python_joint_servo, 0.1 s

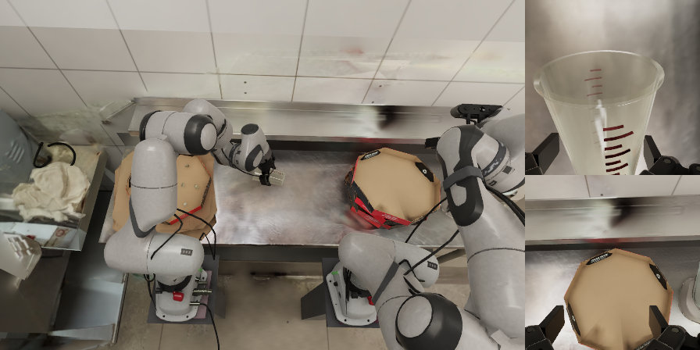R joints -14 -50 -23 -153 -4 129 -30, 346 -525 517, 47 -1 -88, -2 -100 0, 88. L joints -3 50 -25 -119 6 166 -101, 471 -18 35, -8 -28 -96, 97 -26 -1, 88. Camera -179 39 1284, 47 -1 -88, 2 -100 2
right.servo_j([-0.241, -0.875, -0.404, -2.668, -0.071, 2.258, -0.529])
right.gripper.move(0.088)
left.servo_j([-0.055, 0.867, -0.431, -2.069, 0.099, 2.903, -1.761])
left.gripper.move(0.088)

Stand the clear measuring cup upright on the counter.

left.servo_j([0.003, 0.934, -0.475, -2.034, 0.095, 2.914, -1.710])
